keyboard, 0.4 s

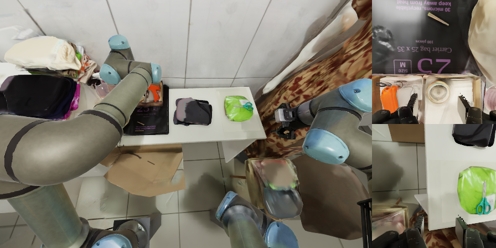R 392 535 280, -2 96 26, -2 -26 96, 46. L -253 677 552, 0 100 0, -100 0 -7, 57. Camera 798, 3 89 46, 100 -3 0

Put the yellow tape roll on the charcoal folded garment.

R> x1 L> f21 w1 i1
